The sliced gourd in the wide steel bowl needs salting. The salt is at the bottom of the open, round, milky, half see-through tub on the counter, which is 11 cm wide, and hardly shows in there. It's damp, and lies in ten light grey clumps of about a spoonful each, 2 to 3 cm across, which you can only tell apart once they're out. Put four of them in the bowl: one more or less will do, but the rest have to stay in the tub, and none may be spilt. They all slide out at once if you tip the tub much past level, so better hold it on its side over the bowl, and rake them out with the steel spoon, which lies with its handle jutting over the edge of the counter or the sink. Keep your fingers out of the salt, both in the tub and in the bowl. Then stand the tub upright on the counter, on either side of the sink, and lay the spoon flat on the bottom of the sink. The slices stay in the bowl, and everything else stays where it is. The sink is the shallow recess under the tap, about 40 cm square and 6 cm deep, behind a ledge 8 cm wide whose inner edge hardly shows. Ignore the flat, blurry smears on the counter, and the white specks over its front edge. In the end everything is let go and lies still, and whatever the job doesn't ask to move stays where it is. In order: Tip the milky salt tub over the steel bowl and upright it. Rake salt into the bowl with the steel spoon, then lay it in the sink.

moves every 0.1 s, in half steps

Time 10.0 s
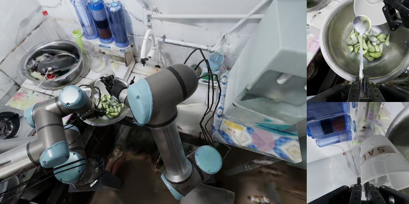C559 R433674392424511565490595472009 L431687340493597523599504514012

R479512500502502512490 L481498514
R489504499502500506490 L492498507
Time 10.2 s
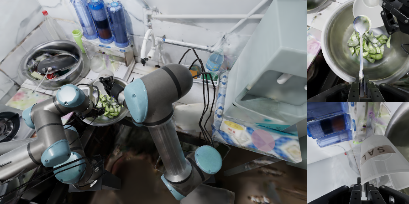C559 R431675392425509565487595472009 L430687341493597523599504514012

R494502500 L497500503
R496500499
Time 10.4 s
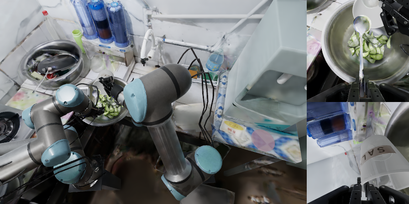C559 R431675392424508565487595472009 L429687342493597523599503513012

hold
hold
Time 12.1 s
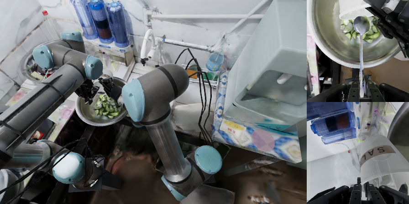C559 R431674390424503565486597479009 L424672353500590456599494486012

R500500481520500502490 L507476550451508499490
R500500475528500502490 L509484535469504501490
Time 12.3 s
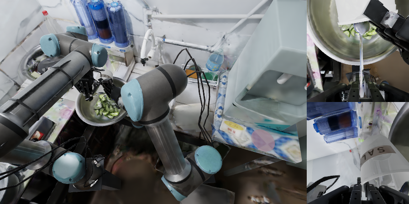C559 R431673389424500565485597483009 L425670356499584447599492485012

R501498470534500502490 L507490523480502502490
R501498464539500503490 L504492513488500502490
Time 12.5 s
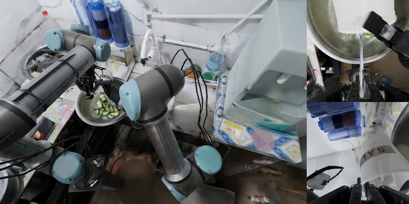C559 R431673387424495565485598489009 L425670357498582442598492485012

R501498462542500501490 L502494508494500500490
R501500464539500503490 L501496504
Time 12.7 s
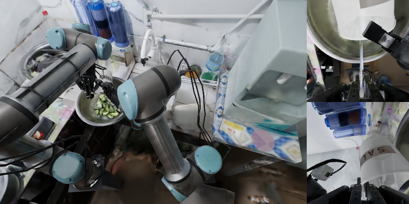C559 R431673385424489564484599498009 L425670358498581441599492485012

R501500468534500502490 L501496502
R501502477523502501490
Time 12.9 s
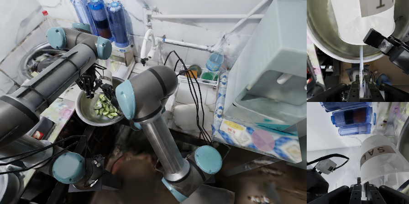C559 R431673383424484563484599505009 L425669358498580441598491485012

R500502485515502502490
R500502494506500500490
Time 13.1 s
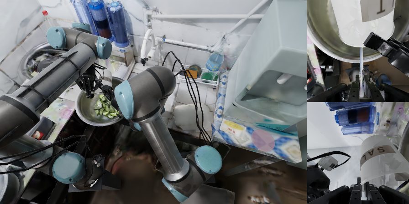C559 R431673382424482563484598509009 L425669358498580441598491485012

R498504501498500501490
R498504515485500498490 L498500501
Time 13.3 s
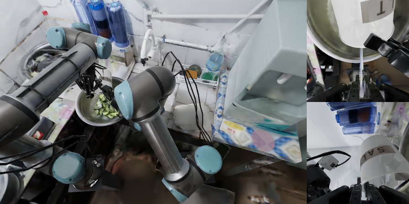C559 R431673382425482563484598509009 L425669358498580441598491485012

R498504526472500498490 L497502499
R499502530468500498490 L494504487506500498490
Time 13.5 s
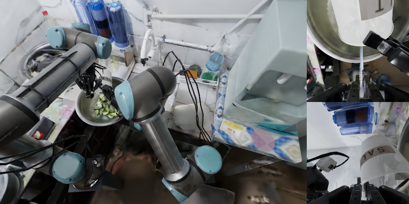C559 R431673383424485564484599505009 L425669358498580441598491485012

R499502532466500498490 L488508476512500498490
R500502525475500500490 L487516458527496498490
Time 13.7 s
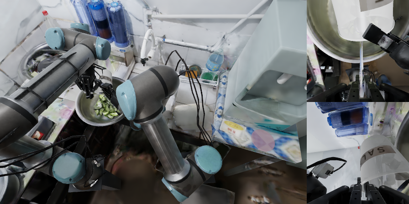C559 R431673385424490564485599498009 L425669357499582442598491485012

R499502517483500499490 L485524446540492500490
R501502510489500499490 L493540439558482505490
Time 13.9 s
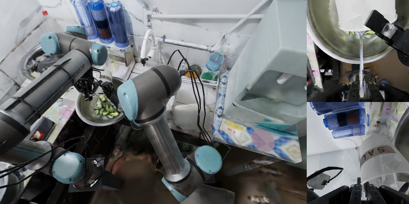C559 R431673386424493565485599494009 L424671354500586448599492486012

R500500506 L504554438574474508490
L510566438586466513490
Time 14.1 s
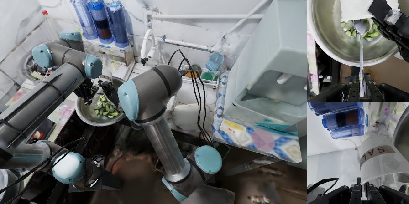C559 R431673386424494565485599492009 L424673350500592461599495490012

L517574440595460514490
L518576444597458516490
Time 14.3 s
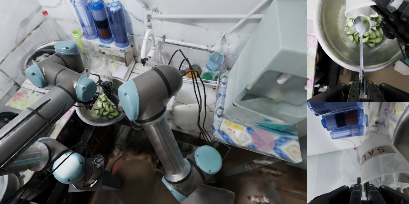C559 R431673386424494565485599492009 L425677346499598480600501497012

L519576448597458514490
L517564459581464510490
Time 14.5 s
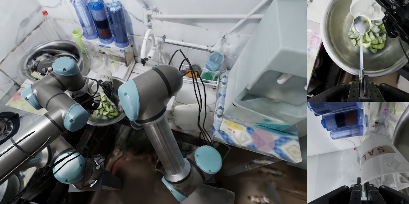C559 R431673387424494565485599491009 L426682342495600500600505506012

L514554472567470506490
L510538486545480503490
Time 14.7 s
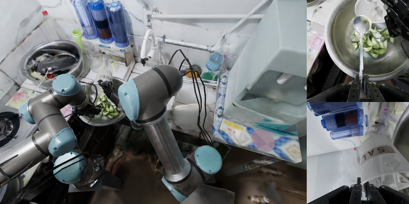C559 R431673387424494565485599491009 L427685340493599514599505513012

L506526494527488500490
L504514499515494500490
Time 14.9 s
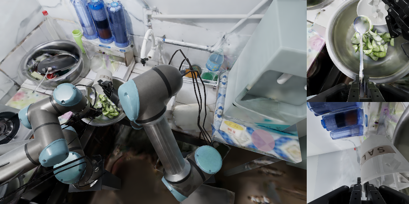C559 R431673387424494565485599491009 L427686339492598521599504517012

L502508499508498500490
L500504500
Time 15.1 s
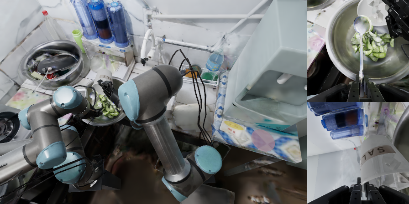C559 R431673387424494565485599492009 L427687339493597522598504517012

hold
hold
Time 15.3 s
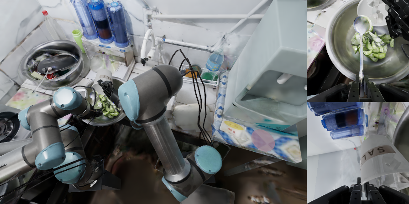C559 R431673387424494565485599492009 L427687339493597523598503517012

hold
hold
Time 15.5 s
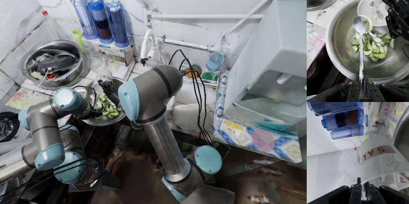C559 R431673387424494565485599492009 L427687339492597524598503517012

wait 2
L497492503491504499490
L492486507484510497490
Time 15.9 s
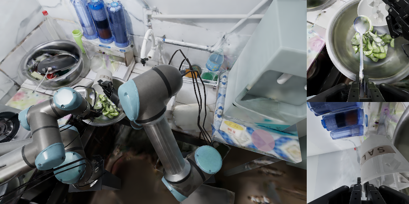C559 R431673387424494565485599492009 L427687339492597523599504517012

R500502500 L483464514467522489490
L473446521452534486490
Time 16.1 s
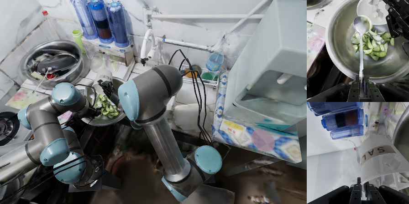C559 R431673387424494565485599492009 L426686339494598517599504513012

L465430530439546479490
L459418536430552476490
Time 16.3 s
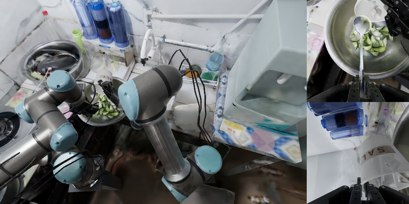C559 R431673387424494565485599491009 L424682340497600505600502504012

L463416549427550475490
L466416559428546477490
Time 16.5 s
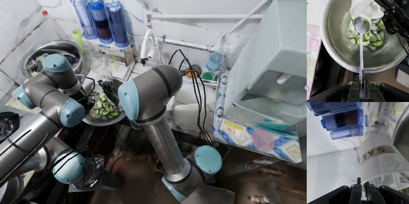C559 R431673387424494565485599491009 L422677343501599489600498493012

L482422575436532482490
L497428589443522491490
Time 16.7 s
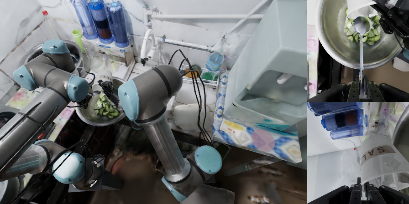C559 R431673387424494565485599492009 L420672347504597475599492485012

L507444594453512496490
L514458596461506502490
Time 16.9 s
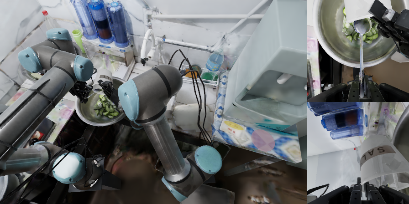C559 R431673387424494565485599492009 L420668352504593464598490483012

L515480588470502503490
L514496577476500503490
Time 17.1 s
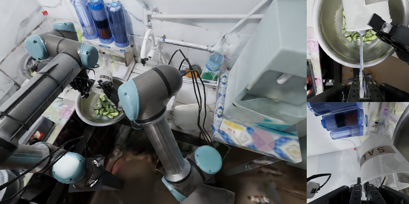C559 R431673387424494565485599492009 L421666358503591458598489483012

L511512570482500503490
L510520564484500503490
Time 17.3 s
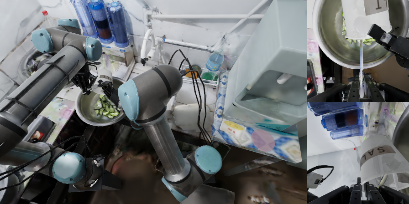C559 R431673387424494565485599492009 L422667362502589454598489484012

L509522549489500504490
L508522537490500503490
